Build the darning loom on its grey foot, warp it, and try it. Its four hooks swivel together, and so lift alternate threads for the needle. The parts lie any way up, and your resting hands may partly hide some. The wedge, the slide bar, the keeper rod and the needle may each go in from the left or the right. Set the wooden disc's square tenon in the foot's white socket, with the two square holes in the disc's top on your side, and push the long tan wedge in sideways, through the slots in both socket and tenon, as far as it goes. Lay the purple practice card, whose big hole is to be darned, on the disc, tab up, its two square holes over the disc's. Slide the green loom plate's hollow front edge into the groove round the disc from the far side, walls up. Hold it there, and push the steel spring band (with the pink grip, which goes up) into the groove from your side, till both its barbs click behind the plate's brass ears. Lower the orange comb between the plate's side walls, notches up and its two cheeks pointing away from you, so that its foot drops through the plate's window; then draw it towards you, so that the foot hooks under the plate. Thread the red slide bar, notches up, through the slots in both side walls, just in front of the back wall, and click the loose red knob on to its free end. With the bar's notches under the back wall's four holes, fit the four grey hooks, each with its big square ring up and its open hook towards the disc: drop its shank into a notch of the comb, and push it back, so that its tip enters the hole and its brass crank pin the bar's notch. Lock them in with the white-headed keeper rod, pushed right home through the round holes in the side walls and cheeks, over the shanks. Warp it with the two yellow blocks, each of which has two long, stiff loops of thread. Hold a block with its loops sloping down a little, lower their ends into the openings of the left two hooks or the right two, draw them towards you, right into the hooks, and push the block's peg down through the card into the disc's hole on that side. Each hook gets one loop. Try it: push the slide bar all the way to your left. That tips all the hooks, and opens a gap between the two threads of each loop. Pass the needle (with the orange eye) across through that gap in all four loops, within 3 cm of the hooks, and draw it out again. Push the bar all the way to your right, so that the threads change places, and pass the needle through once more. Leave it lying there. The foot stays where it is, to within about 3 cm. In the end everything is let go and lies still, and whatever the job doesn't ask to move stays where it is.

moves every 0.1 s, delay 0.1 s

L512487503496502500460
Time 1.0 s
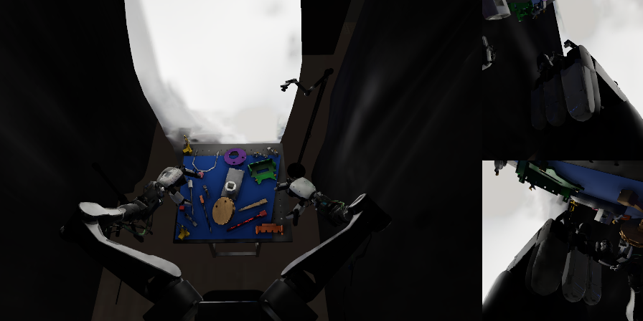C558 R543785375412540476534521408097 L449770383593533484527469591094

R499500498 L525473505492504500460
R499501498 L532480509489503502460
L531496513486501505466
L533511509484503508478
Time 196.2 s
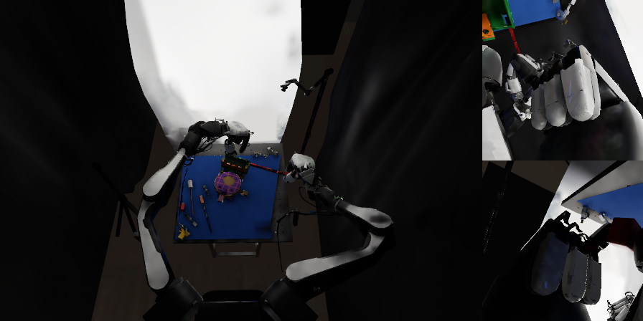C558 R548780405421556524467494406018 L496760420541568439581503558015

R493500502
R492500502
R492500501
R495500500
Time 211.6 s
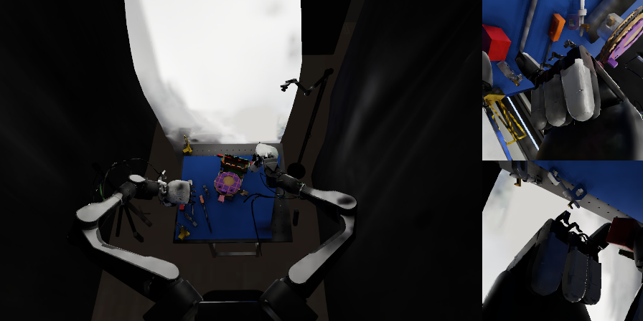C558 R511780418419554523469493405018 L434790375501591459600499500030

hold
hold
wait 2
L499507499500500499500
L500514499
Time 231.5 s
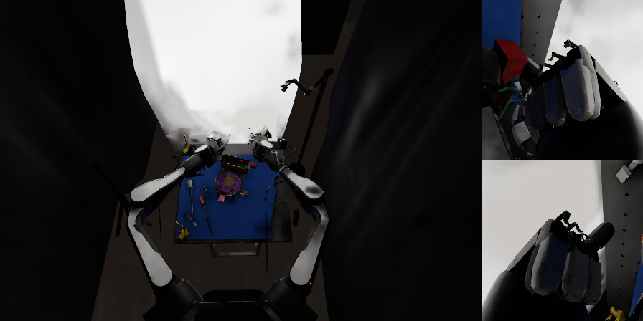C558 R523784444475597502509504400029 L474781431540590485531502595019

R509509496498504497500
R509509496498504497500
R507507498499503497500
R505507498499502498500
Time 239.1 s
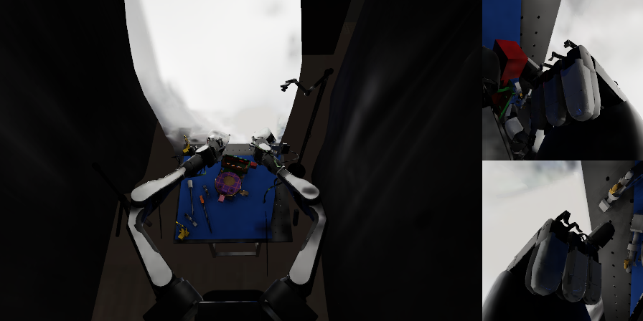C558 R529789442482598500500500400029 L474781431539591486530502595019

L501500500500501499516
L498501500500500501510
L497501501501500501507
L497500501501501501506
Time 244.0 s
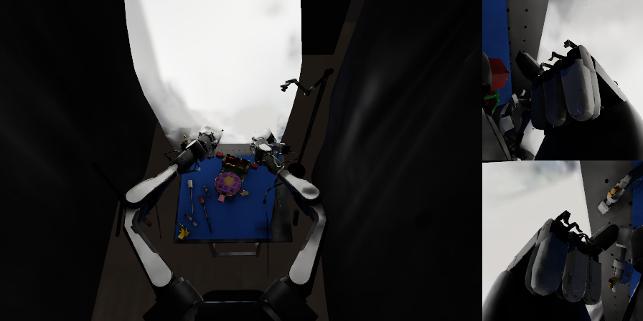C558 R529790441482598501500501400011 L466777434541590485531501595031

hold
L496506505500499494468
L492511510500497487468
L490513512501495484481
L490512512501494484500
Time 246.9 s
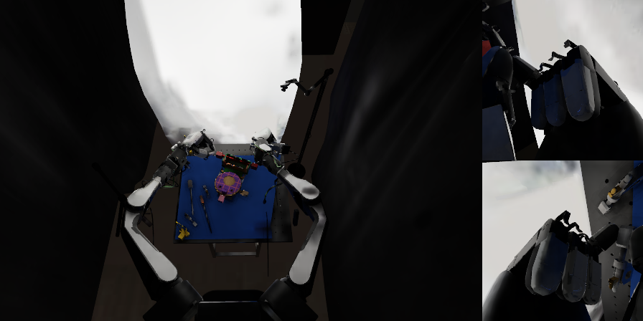C558 R529790441482598501500501400011 L468780436599514492511482598000

L506502498
L505502498
L506500498
L507499499
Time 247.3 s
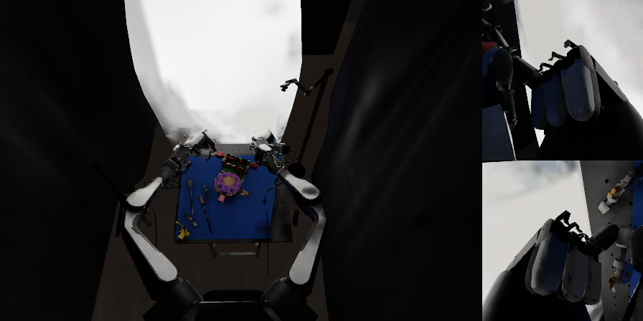C558 R529790441482598501500501400011 L470780435599515492511482598000

L506500498
L505500498
L504500499
L503500499
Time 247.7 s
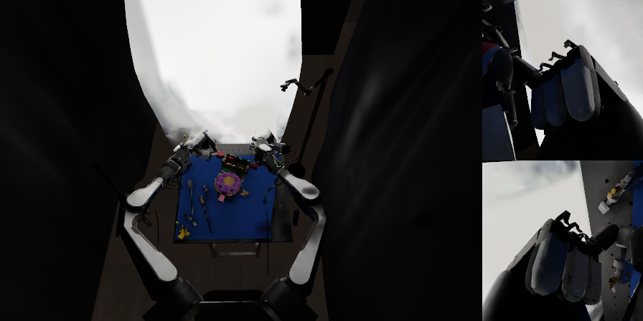C558 R529790441482598501500501400011 L470780435599515492510482598000

L503500499
L503500499
L502501499
L502500500
hold
L502501500
L503500499
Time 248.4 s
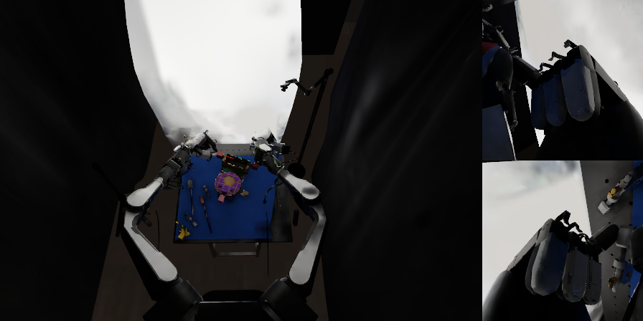C558 R529790441482598501500501400011 L471780435599515492510482598000

L502500499
L502501498
hold
hold
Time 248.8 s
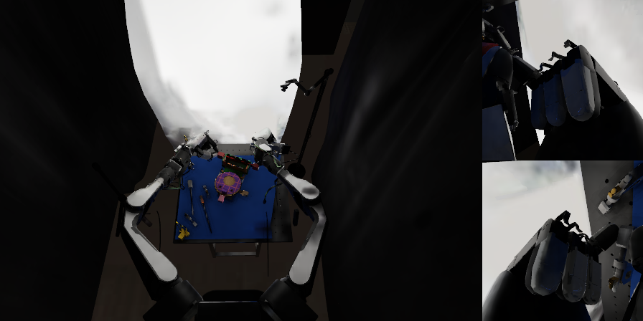C558 R529790441482598501500501400011 L472780435599515492510482598000

hold
hold
R496488492496501504492 L497500501
R492476484493503508492 L493500503
R492471485494505509492 L491500504
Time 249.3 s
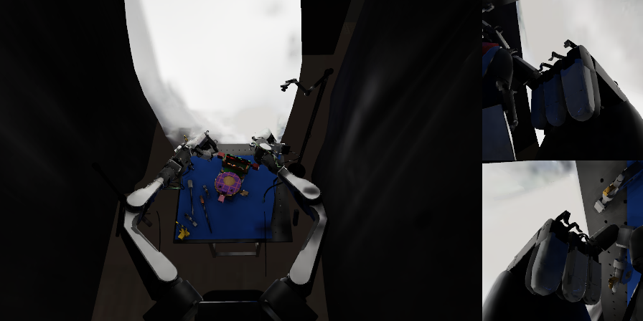C558 R527787438477597495498495400011 L472780435599514492511483598000

R493473482492506510492 L486500506
R492478476489507511492 L481500507
R495485483492505508492 L483501506
R495488485493504507492 L489493491503502499531
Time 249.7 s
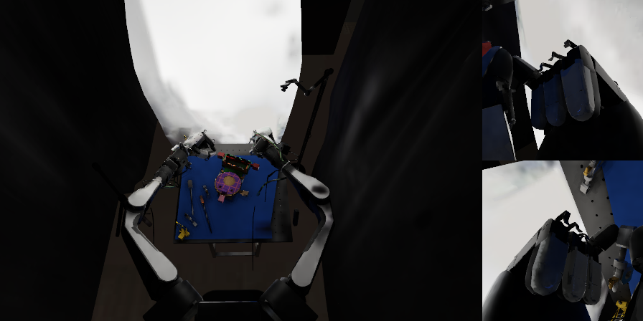C558 R523778431463592487492483402011 L467780436599514492511483598000

R493489482492505509492 L495485476505507496531
R493489482492505509492 L496484473505508495526
R494489483492505508492 L495483474505505496515
R493490482492506508492 L499481472504504496510
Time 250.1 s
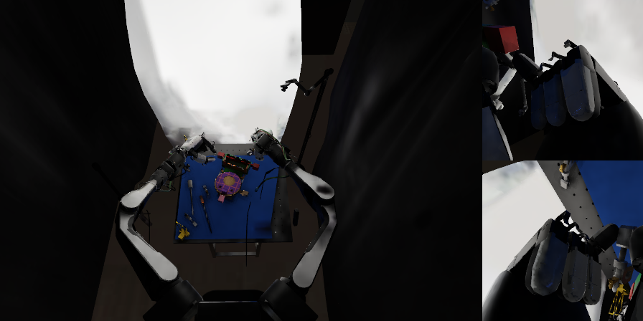C558 R519774424452585480489471405011 L468775427598509483519476595023

R493490481492505508492 L503479469504505495507
R492490481492505509492 L503479468504503495506
R492491481491505509492 L502479469504502495505
R494491481491505509492 L503479468504502495505
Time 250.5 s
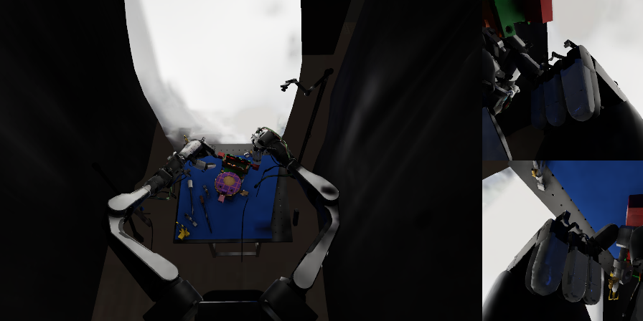C558 R515770417440576474487459410011 L471768414598503478522470593025

R493492481491505509492 L504478469504501495505
R493492481492506509492 L505478469503500495500
R493493481492506509492 L505478469503500495500
R494493480491505508492 L505478469502499495500
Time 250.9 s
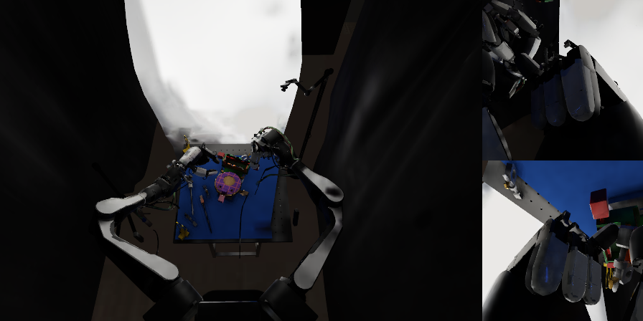C558 R511767409429564471487447416011 L474760402597497477521464591026

R494493480491505509492 L506478469502497496500
R493494481492505509492 L506479469502497496500
R493494480491505509492 L511481468501497496500
R493494479491505509492 L516485469500496497500
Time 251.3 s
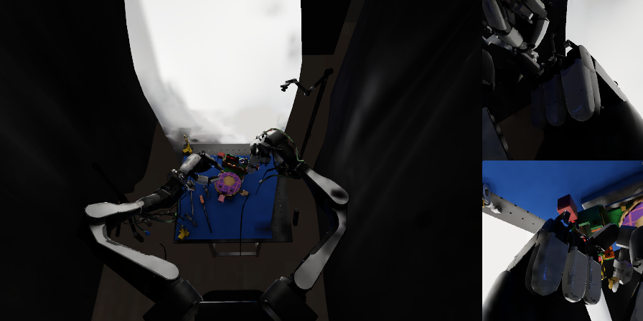C558 R507765401419550469489436424011 L477753391598493481515460591026

R494495481492505508492 L518487472500497497500
R492495478490505510492 L511492483
R490494473488507512492 L502496494
R489495471487507513492 L496499502
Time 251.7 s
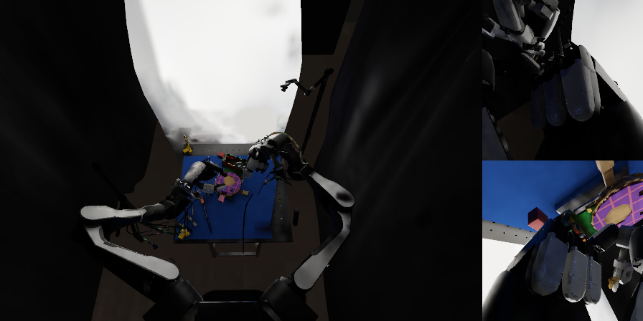C558 R501761393410533471494425434011 L482750382598490483512460591026

R491496470487507513492 L496500503
R497499482492505507492 L497500503
R498500484493504506492 L497500502
R494498483492505508492 L497500502
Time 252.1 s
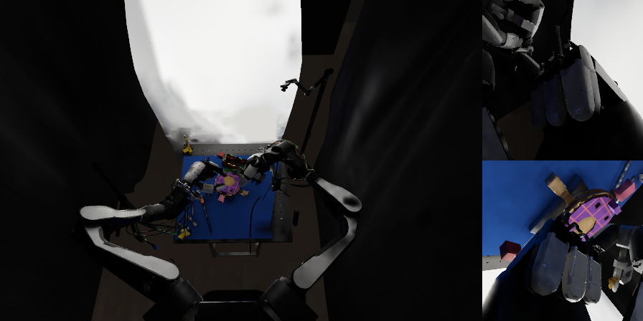C558 R498760384405516475500416445011 L482750383598490483512460591026

R494498482492504508492 L498500501
R498500488496502504492
R498501492497503504492
R497500491496503505492
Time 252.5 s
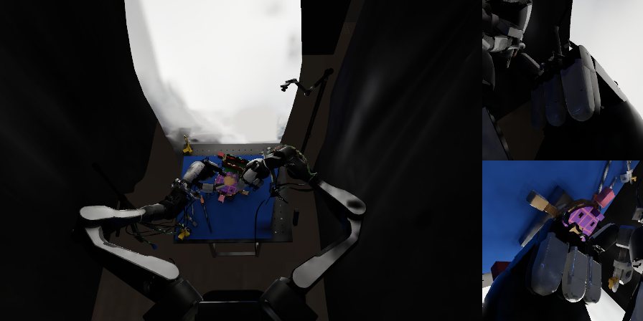C558 R495759379403506478506413451011 L481750383598491483512460591026

R497500490495502504492
R498501492496502503492
R498501493497502503492
R498500493497502503492
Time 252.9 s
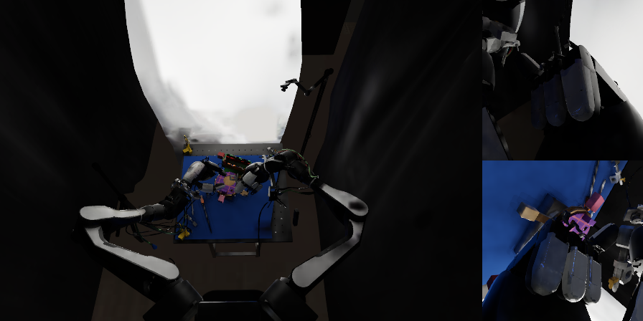C558 R493759376402500480509411456011 L481750383598491484511460591026

R498500493497502503492
R498500494497502502492
R500501497
hold
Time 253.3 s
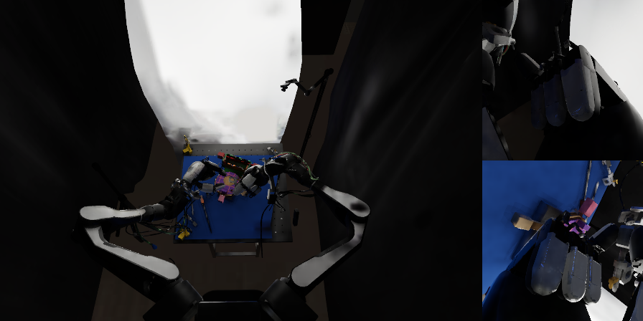C558 R492759374402496482511410458011 L481750383598491484511460591026

hold
hold
L506502501500499501500
L511503503500498501500
L514502500
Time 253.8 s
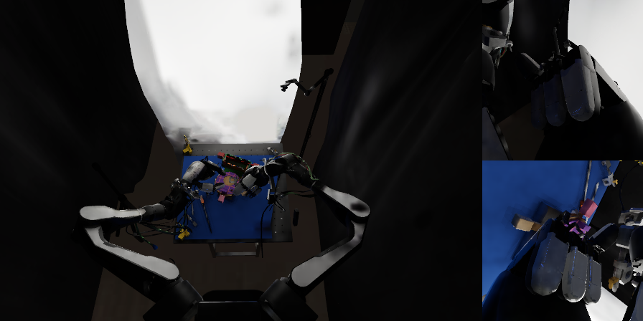C558 R493759374402496482511410459011 L482751385599493487509459591026

L514502498
L511503499
L510503501499500500500
L507503501
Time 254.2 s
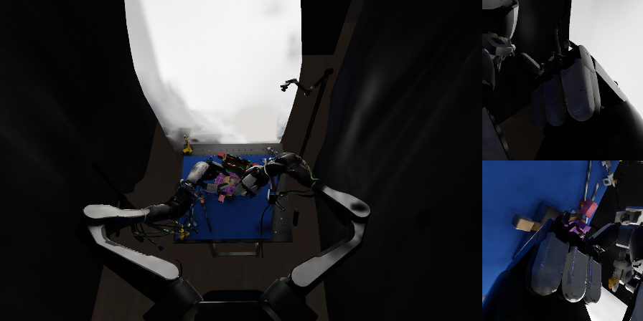C558 R493759374402496482511410459011 L485752384599493487509460591026

L507501500
L508501499
L507500500
L506501500
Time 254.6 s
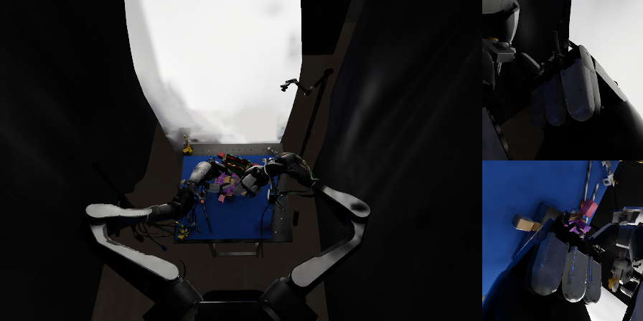C558 R493759374402496482511410459011 L487752385599493487509460591026

L505502500
L503501500
hold
L501500500500500500473
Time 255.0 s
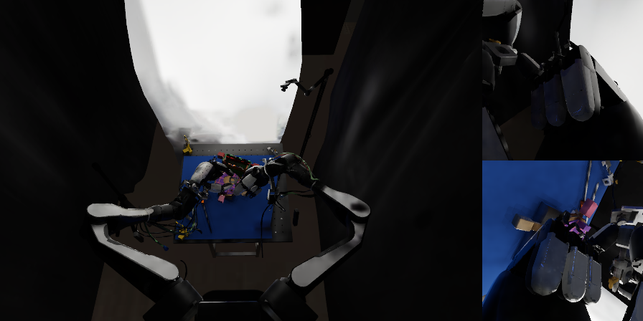C558 R493759374402496482511410459011 L488752385599492487509460591026

L501500500500500500473
L501500500500500500482
L501500500500500500483
L501500500500500500483
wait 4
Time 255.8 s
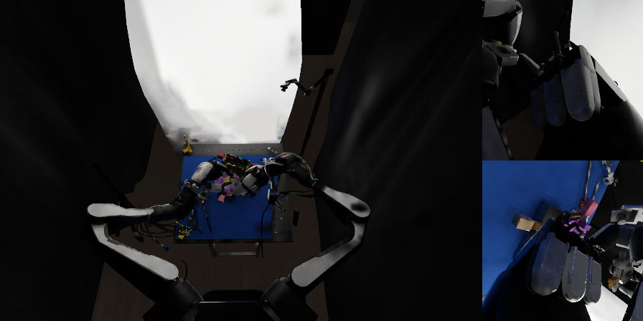C558 R493759374402496483511410458011 L489753385599493487509460591021

R500500500500500500518
R500500500500500500518
R500500500500500500514
R500500500501500500509
R500500500501500500507
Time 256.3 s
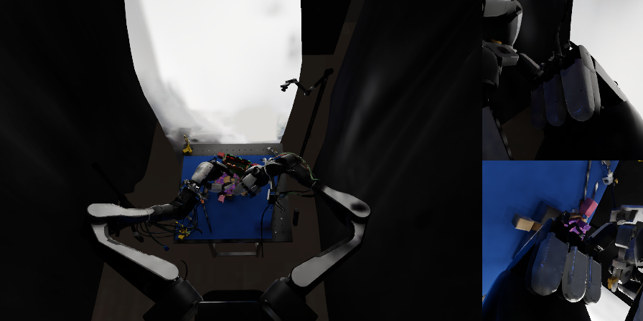C558 R493759374402496483511410459018 L489753385599493487509460591021

R500500500500500500506
R500500501500500500506
R500500501500500500505
R510501502500500500505
R518501504500500500505
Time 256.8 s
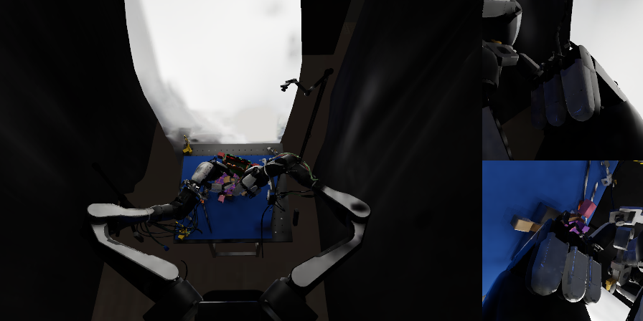C558 R493758373402495481512410458020 L489753385599493487509460591021

R520501506500502500505
R515501506500502500505
R513501504499501500505
R511501503499501500505
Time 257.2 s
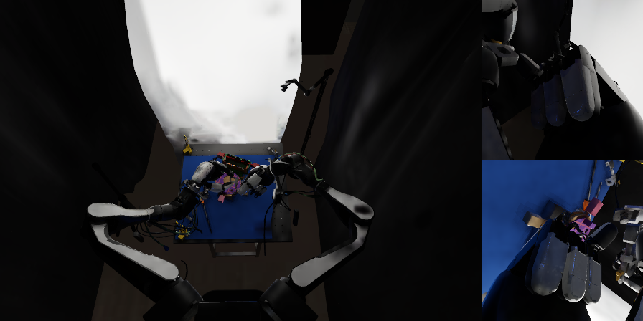C558 R498759375402495481513410458020 L489753385599492487509460591021

R511501503499501499505
R511501503
R509501503
R509500503
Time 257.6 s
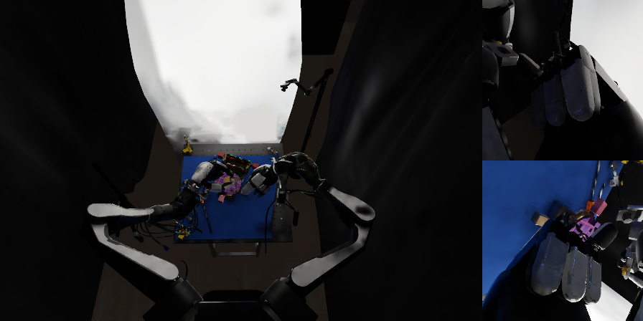C558 R502759375402496482512410458020 L489753385599492487509460591021

R509501503
R507501503
R504501502
R502500500
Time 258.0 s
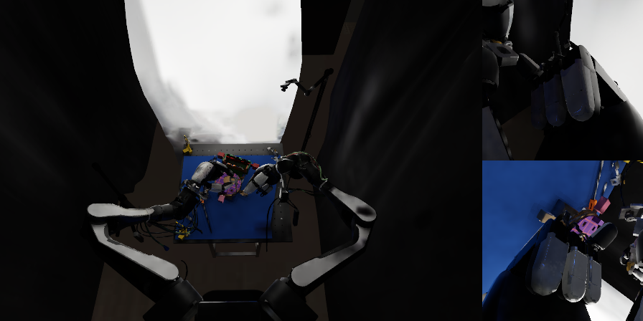C558 R504759376402496482512410458020 L489753385599492487509460591021

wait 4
R505501501506498501500 L495494513500502502490
R509501503511496503500 L490487525499503504490
R510500505510497503500 L487486529501502504490
R509499504510498502500 L497490531500503506490
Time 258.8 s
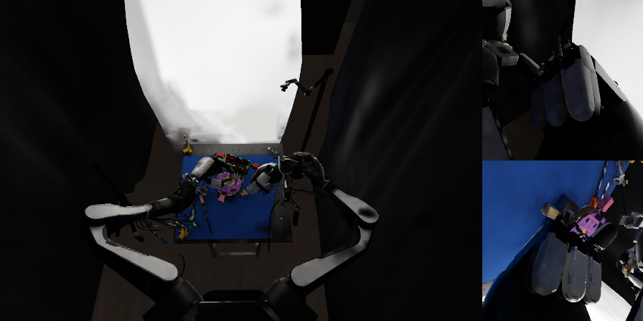C558 R507759377403496477515415450020 L487749391598495483514462591021

R508500504513496502500 L511497532498506510490
R507499503511497502500 L516497526498506509490
R507499504511497503500 L522499523498507510490
R508500504515495504500 L525501522497508513490
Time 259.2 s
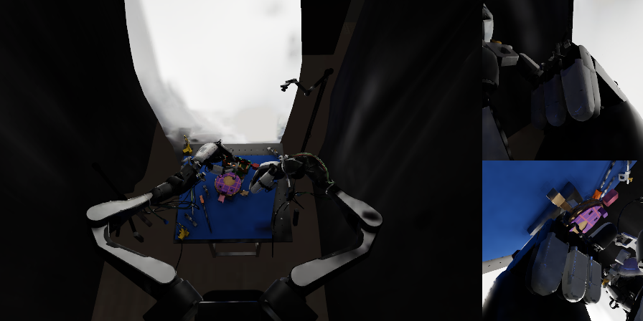C558 R510759378405498470521425437020 L491749401596509475527467590021

R507500505516495504500 L526501520497508515490
R507499505516496504500 L525500517498508515490
R506498505515496504500 L522501513499507516490
R506498505515496504500 L519502512499506517490
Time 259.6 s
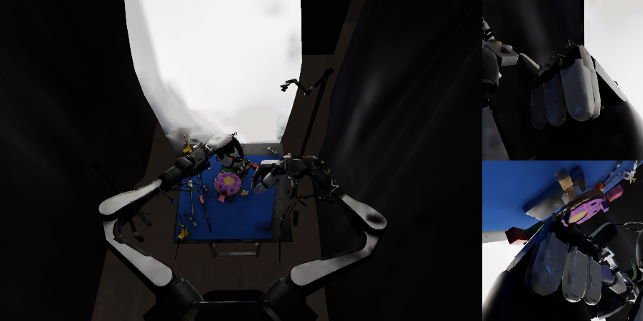C558 R513760379408503461531443424020 L499750408589529465542476588021

R506499505516495504500 L515502511498505517490
R505499504515495504500 L512503510499504516490
R504499504514496504500 L508503509499502517490
R504499504515496504500 L505504509499501518490
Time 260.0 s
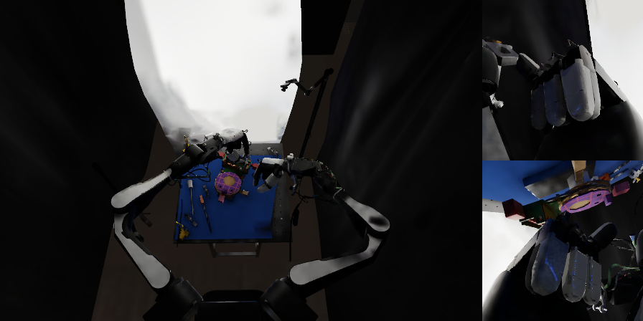C558 R515760381412510454541465416020 L502752412577550461550488586021

R503498503514496504500 L502503509500500518490
R503498502514496504500 L500503509500500517490
R502499501514495504500 L497504508500499517490
R501499499513494504500 L494505509500497517490
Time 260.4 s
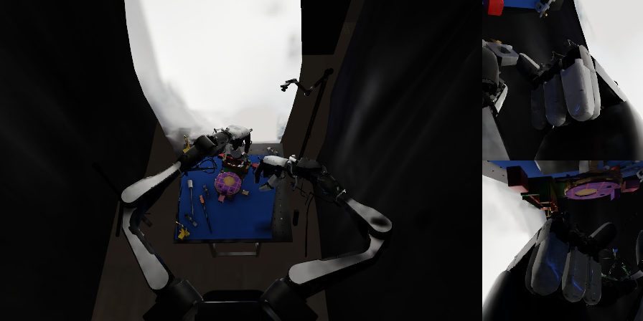C558 R516759383415519450548487413020 L501754416563568462551500586021

R500499498507497503500 L492505509500496517490
R499499498 L491506508500495517490
L489508508501494516490
L488509507502494515490
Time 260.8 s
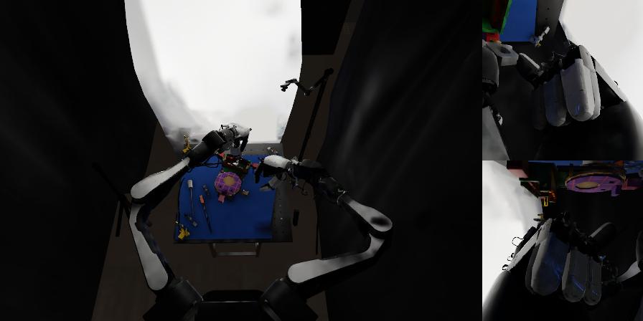C558 R516759382416520449551494414020 L496757420548582468543510590021

L493507504501497510490
L496509502500498506490
L497511501500498504490
L496512501501498504490
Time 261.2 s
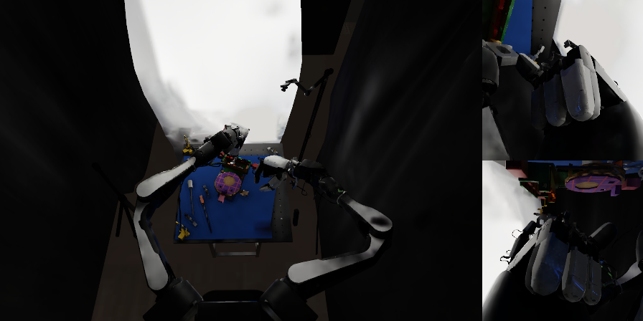C558 R516759382416520449551494414020 L493760421540587471538513591021

L496510501501499504490
L496508501500499503490
L498507501500499503490
L497507501501499503490
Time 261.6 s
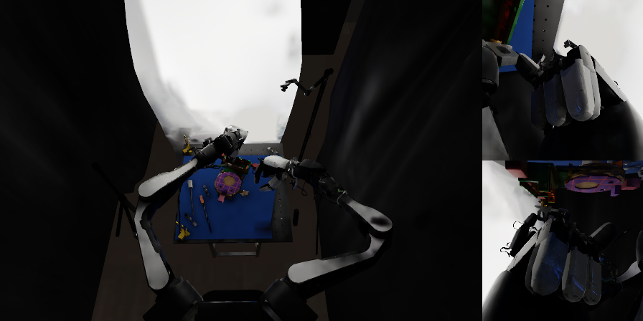C558 R516759382416520449551494414020 L492764422537589472536514592021

L498507501
L498506500500499502490
L499503500
hold
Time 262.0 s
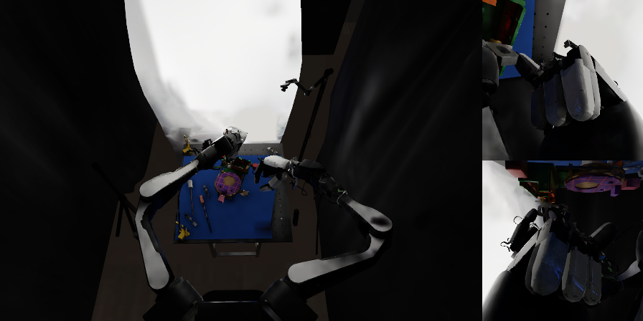C558 R516759382416520449551494414020 L491766422535590473535514593021

hold
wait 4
L501504500
L501506500501500501490
L501508500
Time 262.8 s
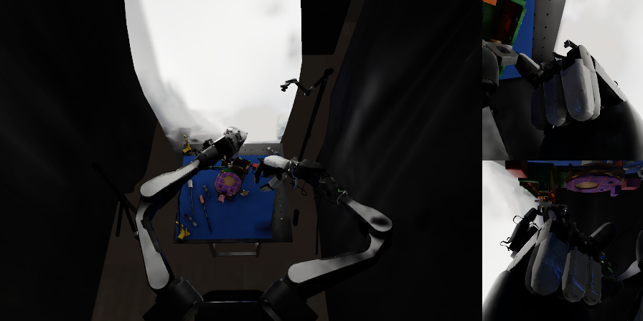C558 R516759382416520449551494414020 L491767422535590474534514593021

L501506499
L502505499
L501506500
L501505500
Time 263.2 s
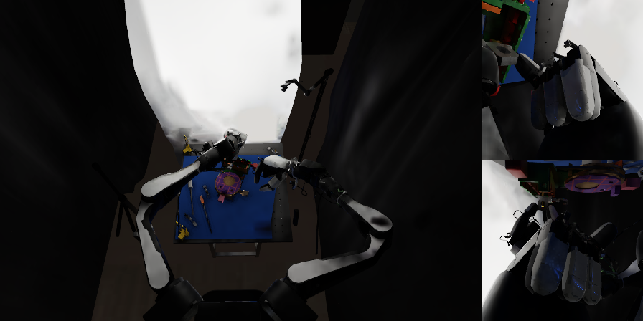C558 R516759382416520449551494414020 L491769422534590474534514593021

L501505500
L500503500
hold
hold
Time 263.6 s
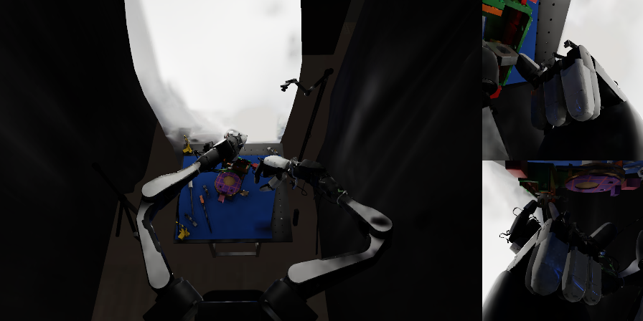C558 R516759382416520449551494414020 L491771422534590474534514593021

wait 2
L500500500501499500490
L501499502
L502499503
L503499504
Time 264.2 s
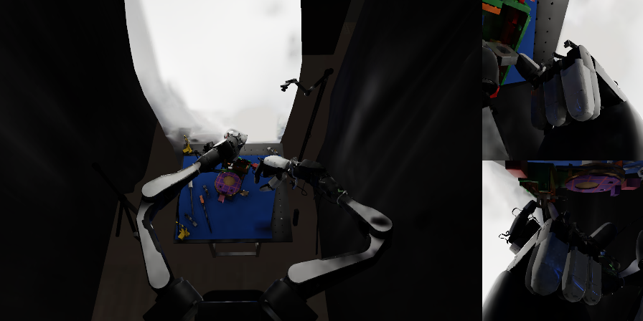C558 R516759382416520449551494414020 L491770423534591475533513593021

L502500503501500500490
L502501502506500498490
L501502502510500496490
L501502501510502496490
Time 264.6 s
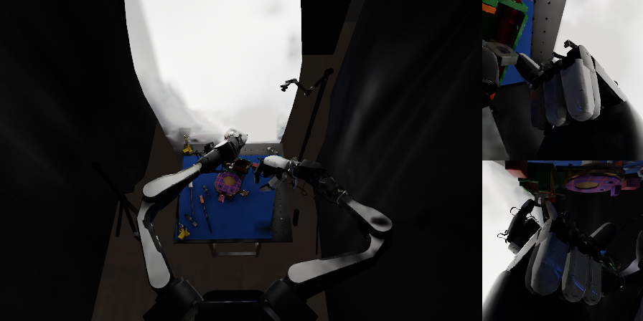C558 R516759382416520449551494414020 L492771424537591481532506594021

L500501499508502497490
L500499501504501499490
L499498503
L501498503
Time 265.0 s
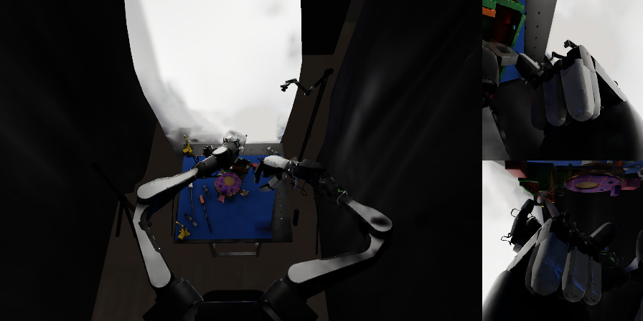C558 R516759382416520449551494414020 L491772423539591486533500594021

L501498503
L501498502
L501498502
L500498502
L500498502
L500498502
L500498502
L500498502
L500498502
L500498502
L500499502
L500498502
L500499502
L500499502
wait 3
L500499501501501500520
L500500500501501500520
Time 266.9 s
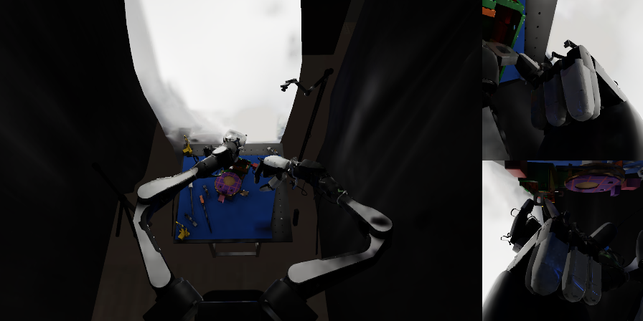C558 R516759382416520449551494414020 L491772424539591486533500594021

L500500500501500500515
L501503496498499499510
L500504495497499499507
L500505494497499499505
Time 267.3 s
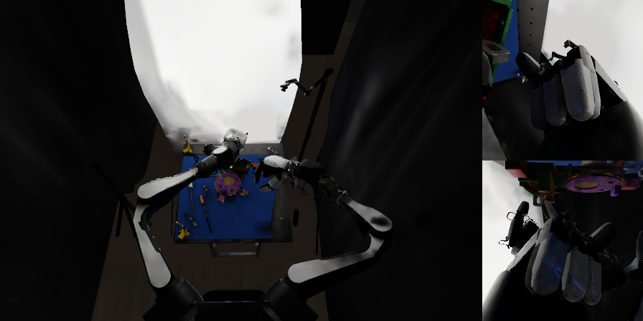C558 R516759382416520449551494414020 L492770425539592489535496593031

L500505493496498500505
L499505495497499500505
L500503497
L499502498
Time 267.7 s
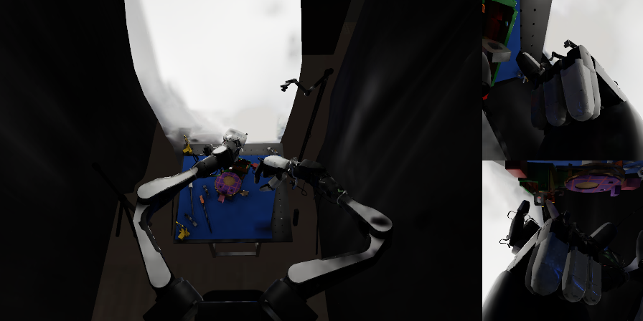C558 R516759382416520449551494414020 L492771425539591487534498594032

L500501498
hold
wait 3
R510497511499502500500 L500498500
R519493522497505500500 L500496500
